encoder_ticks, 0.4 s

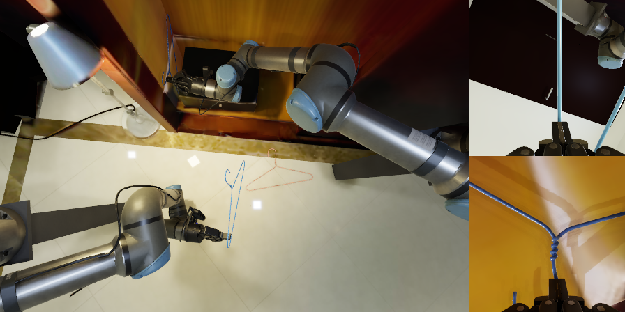R joints -227 13 27 -37 67 -69, 531 187 368, 42 91 -7, -36 10 -93, 3. L joints -176 -213 -55 107 72 -122, -166 47 383, -21 -93 31, 50 17 85, 2. Camera 8 3 1303, 15 -4 -99, -18 -98 1
-531,2196,2356,1622,2813,1262,3,50,-374,1419,3265,2868,657,2

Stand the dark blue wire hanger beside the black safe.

-534,2249,2267,1657,2816,1262,0,50,-374,1419,3265,2868,657,0
